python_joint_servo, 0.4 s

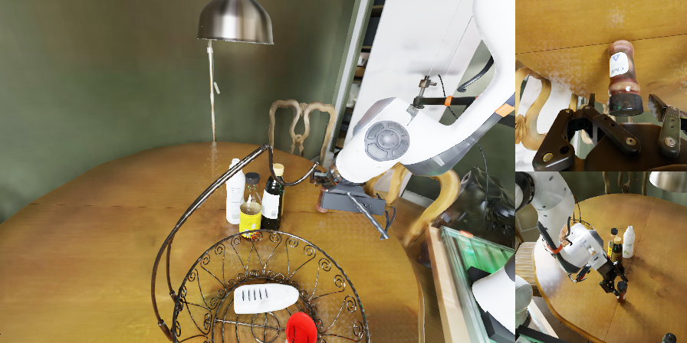R joints 26 5 -29 -152 -89 144 145, 436 -123 106, 27 -64 -72, 92 39 -1, 78. Camera 364 487 461, 42 -76 -50, -85 -52 6
arm.servo_j([0.454, 0.088, -0.509, -2.646, -1.553, 2.506, 2.526])
arm.gripper.move(0.078)

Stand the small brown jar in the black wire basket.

arm.servo_j([0.442, 0.129, -0.518, -2.622, -1.573, 2.546, 2.547])
arm.gripper.move(0.061)
